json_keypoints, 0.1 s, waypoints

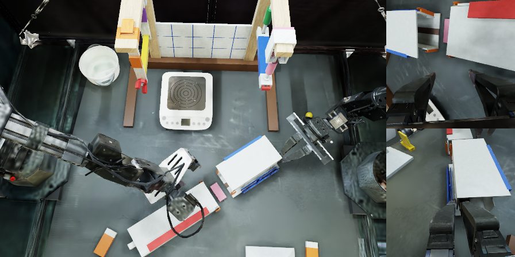R 36 -199 52, -53 73 -43, 82 58 -2, 3. L -15 40 56, 16 -53 -83, -61 61 -50, 59. Camera -183 23 836, 36 2 -93, 5 -100 0
{"right": {"points": [99.5, -286.7, 103.3, 26.8, -205.5, 51.8, 45.3, -192.4, 51.4]}, "left": {"points": [-33.7, 103.0, 155.8, -39.1, 63.8, 35.8, 9.5, 15.4, 75.6]}}

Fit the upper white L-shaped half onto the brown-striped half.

{"right": {"points": [92.9, -294.6, 103.1, 22.3, -213.0, 49.7, 38.6, -201.4, 49.5]}, "left": {"points": [-33.6, 104.1, 155.1, -39.5, 64.7, 35.0, 9.9, 15.8, 75.6]}}
